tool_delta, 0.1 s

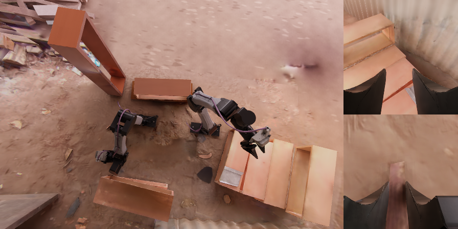R -452 1300 32, -89 43 14, 12 -8 99, 23. L 390 845 26, 59 6 -80, -81 -1 -59, 39. Camera 1340, 0 97 23, 100 0 0

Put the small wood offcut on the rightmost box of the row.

R518493494503502506477 L500500500500500500499
